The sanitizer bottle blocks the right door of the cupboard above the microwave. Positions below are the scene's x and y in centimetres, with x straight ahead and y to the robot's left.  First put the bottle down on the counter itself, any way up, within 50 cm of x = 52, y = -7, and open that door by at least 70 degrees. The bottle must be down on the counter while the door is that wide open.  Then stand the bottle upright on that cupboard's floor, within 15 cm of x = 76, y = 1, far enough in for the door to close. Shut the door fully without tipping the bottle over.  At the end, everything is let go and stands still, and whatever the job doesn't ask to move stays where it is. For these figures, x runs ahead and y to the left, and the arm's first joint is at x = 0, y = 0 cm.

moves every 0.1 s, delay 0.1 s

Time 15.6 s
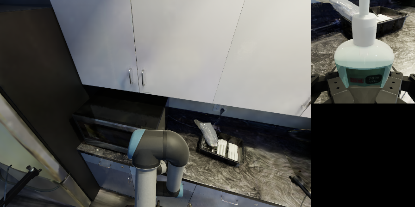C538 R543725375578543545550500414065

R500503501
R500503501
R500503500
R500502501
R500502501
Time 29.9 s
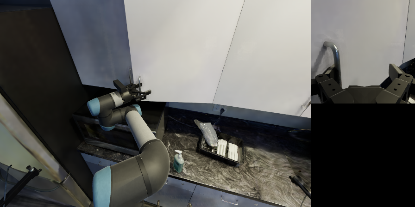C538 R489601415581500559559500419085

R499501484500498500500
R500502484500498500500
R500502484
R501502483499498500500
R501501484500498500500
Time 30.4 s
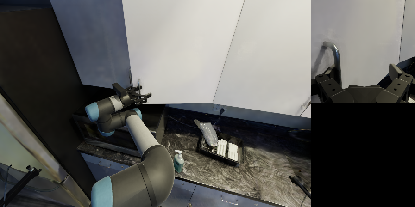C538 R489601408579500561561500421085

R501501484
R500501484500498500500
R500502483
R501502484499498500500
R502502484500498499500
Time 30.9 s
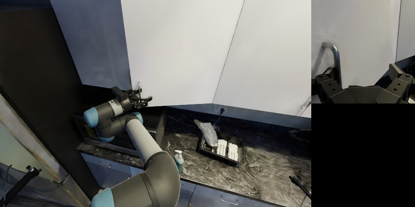C538 R490601400578500563563501422085

R502501484500498499500
R502502484500498499500
R503501484499498500500
R503502484
R503501484499498500500
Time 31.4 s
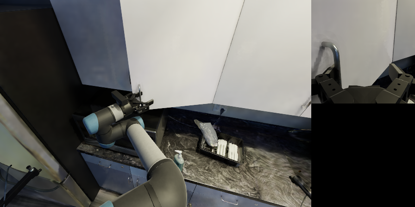C538 R492601393576500565565500424085

R502502485
R503502485500498500500
R503502485
R504502484500498500500
R504501484499498500500
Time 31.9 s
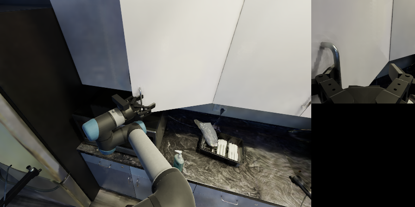C538 R493601386575500567567500425085

R504502485499497500500
R504502485
R503502487
R497501488
R491502489
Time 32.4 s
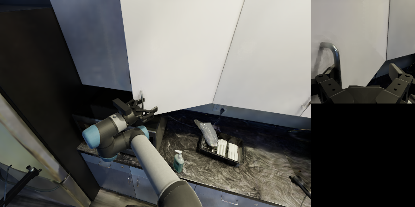C538 R495601379573501569569500427085

R487502489
R487502489
R489502492
R487502495
R485502497
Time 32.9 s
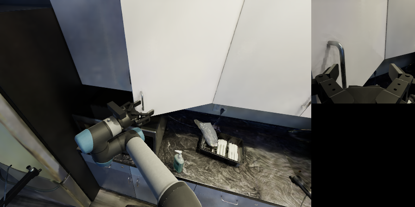C538 R491601374573501569569500427085

R482502497
R482502497
R482502498
R482502498
R484502498
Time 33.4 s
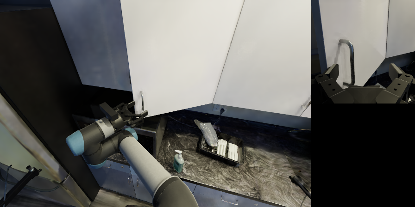C538 R484601373573501569569500427085

R487502504
R489502511
R490503515
R490503515
R491502515
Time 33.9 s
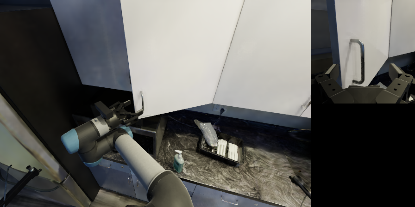C538 R479601376573501569569501427085

R492502513
R497502514
R502502515
R505502517
R505502517
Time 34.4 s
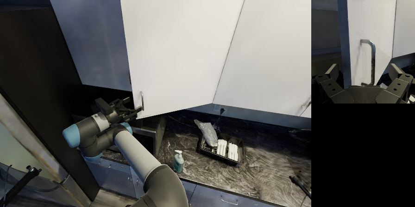C538 R478601382573501569569500427085

R504503513
R508502509
R511502505500499499500
R515502505
R514503504
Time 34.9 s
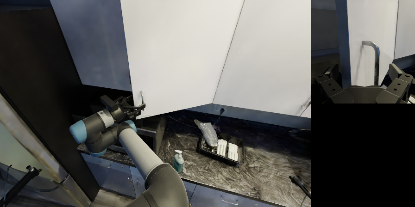C538 R482601386572500569569500428085

R511502497
R507502490
R505502485
R505502485500499500500
R505502484
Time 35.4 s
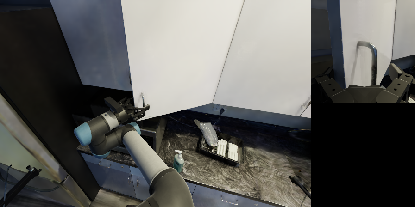C538 R486601383572500569569500428085

R505501484
R505501484
R505501486499499500500
R505502486
R505502485
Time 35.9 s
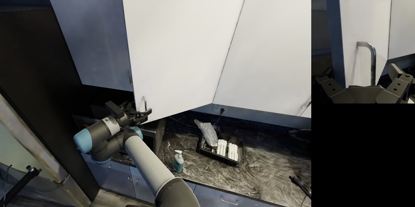C538 R489601376571500570570500429085

R505502485
R506502485500499499500
R506502485
R506502485
R506502485499499500500
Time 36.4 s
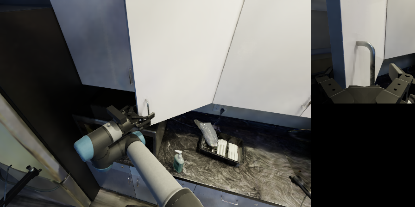C538 R492601369570500571571500430085

R506502486
R506502486
R506502486500499500500
R507502486
R507502486
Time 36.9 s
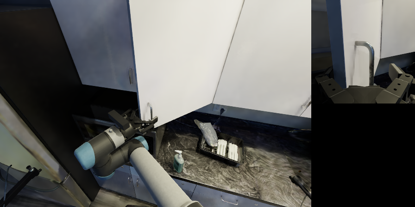C538 R495601362570500572572501430085

R507502486
R507502486499499499500
R507502486
R507502486499498500500
R507502487
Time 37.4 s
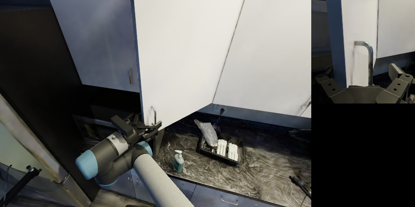C538 R499601356569500573573500431085

R508502487
R509502488
R509502487
R509502487
R509502487
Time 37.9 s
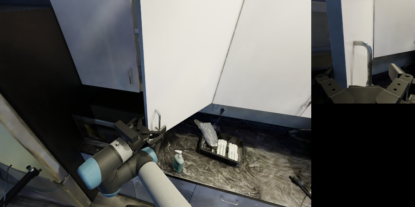C538 R503601350568501573573501432085

R509502488500499499500
R509502488
R509502488
R510502488499501500500
R510502488
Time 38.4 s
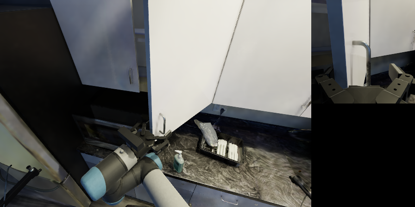C538 R507601343567500574574501433085

R510502488499502499500
R510502488
R510502488500502499500
R510502488
R510502488499502500500
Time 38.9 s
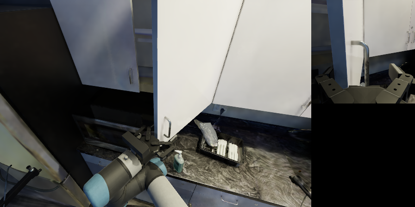C538 R512601338569500572572500431085

R510502488
R511502488499503500500
R511502489
R511502489500503499500
R511502489
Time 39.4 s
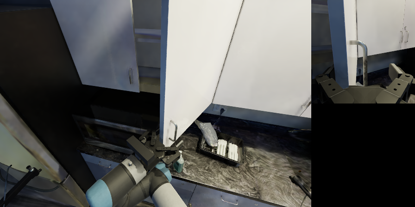C538 R517601332571500570570501429085

R511503489499503500500
R512503489
R511502489499503500500
R511502490500503499500
R511502490500504499500
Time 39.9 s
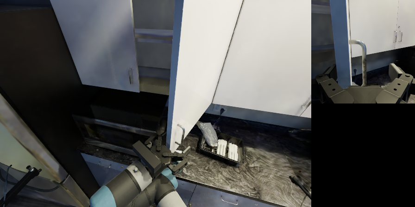C538 R522601326574500567567501426085

R513502490499504499500
R513502490499505500500
R513502491499505500500
R512502491500505500500
R513502490499504499500
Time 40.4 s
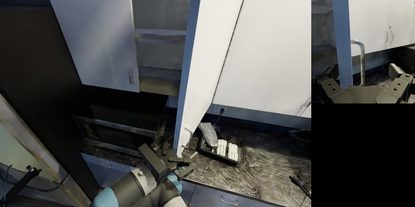C538 R528601322579500562562501421085

R512502490499504499500
R513502491499506500500
R513502493500507500500
R514502493499508500500
R514502492499508499500
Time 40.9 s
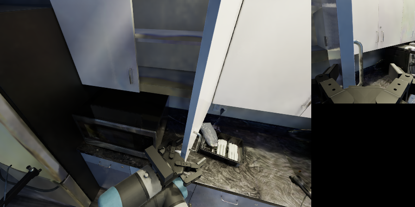C538 R534601317584500555555501416085

R515502492499508500500
R512502494500507500500
R512502495499508500500
R513502496499509499500
R516502495499510500500
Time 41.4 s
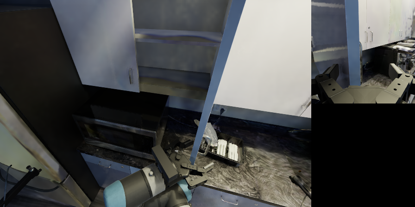C538 R540601313590500544544501410085

R516502495500510500500
R511502496499508500500
R511502497499508499500
R512501498499509500500
R515501498499511500500
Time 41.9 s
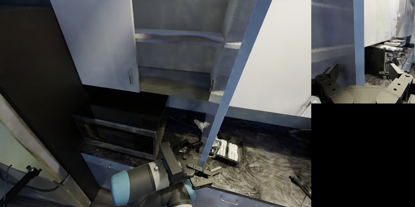C538 R546601311595500531531501405085

R513501498499510500500
R511502499499508500500
R509501499500506500500
R509501499500505500500
R509500498499505500500
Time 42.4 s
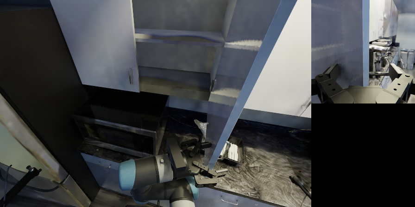C538 R551601309598500518518501402085

R508500498499504500500
R507501498499504500500
R506501499500503500500
R506501500500503500500
R505501500500503500500
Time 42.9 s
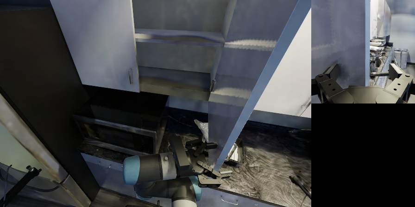C538 R555601308599500511511501401085

R505501500499503500500
R504501500
R504501500499502500500
R504501500
R504501500499502500500
